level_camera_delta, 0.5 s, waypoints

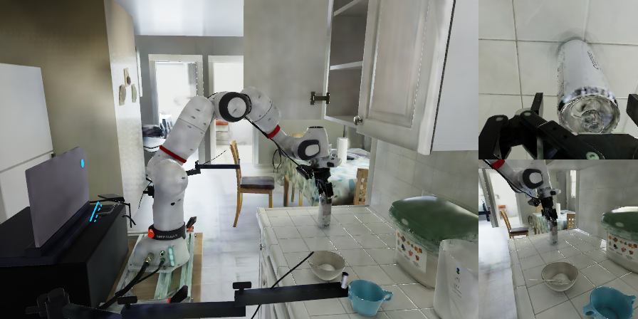R 397 514 1298, 18 98 1, -12 1 99, 84. Camera 646, 0 24 97, 100 0 0

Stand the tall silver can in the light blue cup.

R500499499501500498474
